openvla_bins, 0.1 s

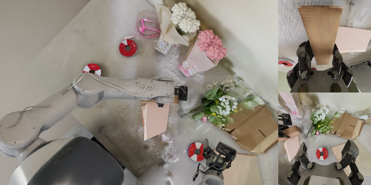R 344 226 1145, 35 -65 67, 90 44 -4, 121. L 105 26 1334, 0 13 99, -5 99 -13, 63. Camera 1368, 0 -13 -99

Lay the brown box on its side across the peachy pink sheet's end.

128 128 128 128 128 128 255 128 128 128 128 128 128 120
